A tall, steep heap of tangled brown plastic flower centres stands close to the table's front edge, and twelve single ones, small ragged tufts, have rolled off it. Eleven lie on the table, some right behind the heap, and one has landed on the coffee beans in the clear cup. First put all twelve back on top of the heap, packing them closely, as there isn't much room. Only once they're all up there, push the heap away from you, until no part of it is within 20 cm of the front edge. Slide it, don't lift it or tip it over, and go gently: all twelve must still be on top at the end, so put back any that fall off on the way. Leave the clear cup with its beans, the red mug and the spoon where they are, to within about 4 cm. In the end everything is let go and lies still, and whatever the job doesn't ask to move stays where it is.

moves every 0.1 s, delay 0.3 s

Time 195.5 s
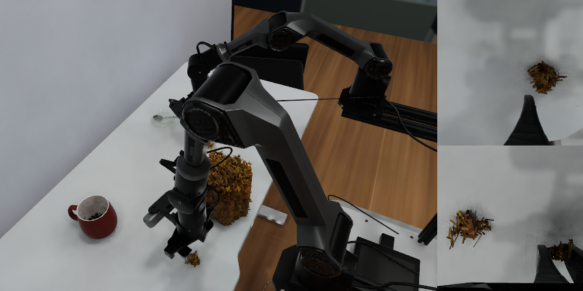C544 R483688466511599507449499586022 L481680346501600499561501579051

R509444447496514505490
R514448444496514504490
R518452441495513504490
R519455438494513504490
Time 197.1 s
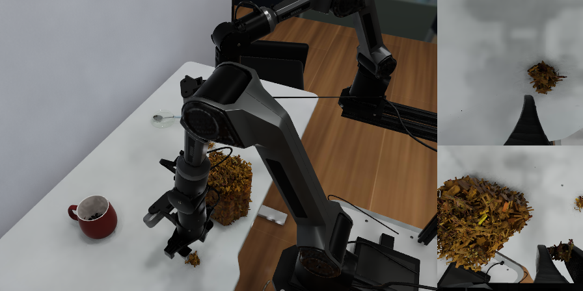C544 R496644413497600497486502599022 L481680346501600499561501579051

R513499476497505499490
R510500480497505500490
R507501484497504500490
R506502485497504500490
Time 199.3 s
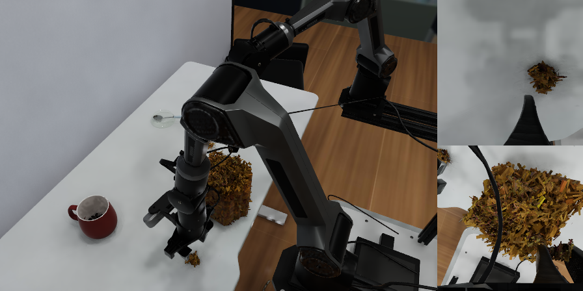C544 R505647395498600493499507600022 L481680346501600499561501579051

hold
R507502497501496499490
R515505494502492498490
R517510494502491496490
R516513494502490496490
R508512495502493497490
R502514498502496498490
R499513499501498498490 L500509499499500498500
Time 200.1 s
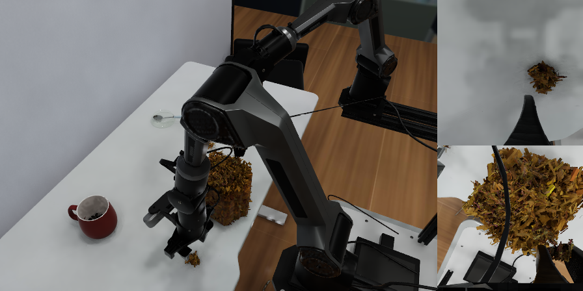C544 R509650393501600495493505600022 L481680346501600499561501579051

R498510499 L501518497498499496500
R497505498500499500490 L501525496497499494500
R496504499 L501528496497498494500
R497503499500499500509 L500524497498499495500
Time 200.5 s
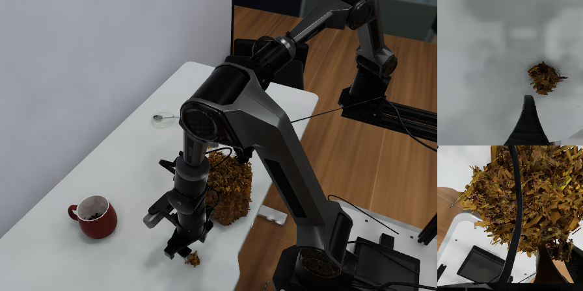C544 R511654393505600497490504599022 L481682345502600498561500579051

R498502499 L501520498498499496500
R498501500500499500514 L500514499
R498500500500499500505 L501509500
R498496501 L500505500
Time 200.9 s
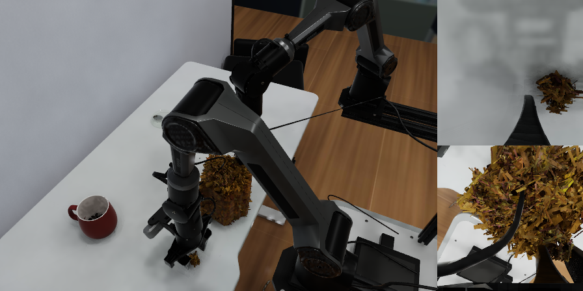C544 R511655393505600497490503599023 L481690344508600495560499580051

R498491502499500502500 L500503500
R498478503498500504500 L500502500500500499472
R497467504497501505500 L500501500500500499472
R497462507495501509500 L501501499500500499467
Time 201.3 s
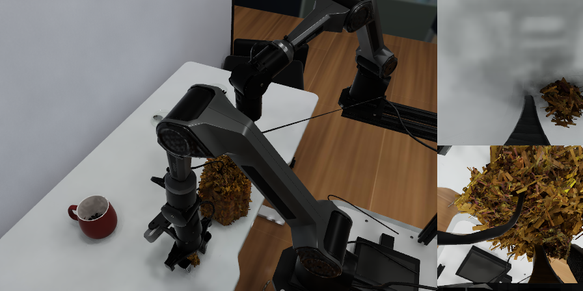C544 R511656393506600497489503599028 L481693344509599495560499580051

R499463511494502511500 L503501499499500499480
R506478524495503510500 L504498499499500499482
R510490534497504508500 L504496498500500500482
R513499541498504506500 L504494498500500500482
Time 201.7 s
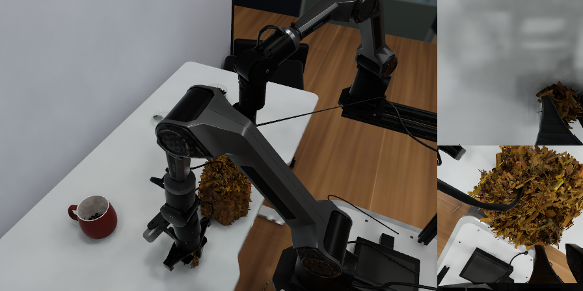C544 R510648393500600494489506599028 L481693344509599495560499580026

R508499530499503504500 L504494498
R507502529500503504506 L506484498499502499490
R507505532500503504506 L508476497499504498490
R510509540500503504500 L511469496498505496490
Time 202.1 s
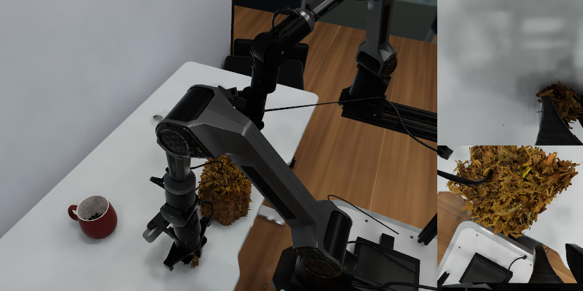C544 R514645403493599490493509599028 L481693344509600495559499581026

R507507534501503503500 L512474496498505496490
R505508534501503504505 L511470499499507497490
R503509536501503504505 L509464502500509499490
R503511542501503505500 L508457504500511500490
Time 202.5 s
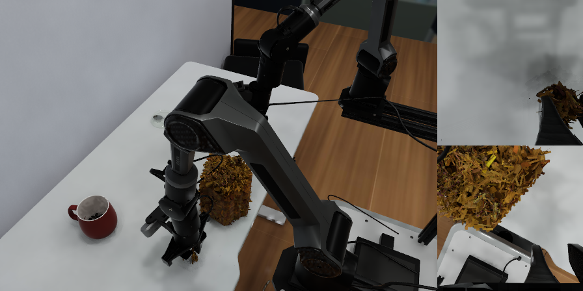C544 R518648413490599490497509600033 L481686344509599495560499580026

R502508535501502504500 L508466504500509500490
R502508535502502504500 L508466507500509500490
R501509537502502504500 L509464509500510500490
R502511542502503504500 L509459512500512501490
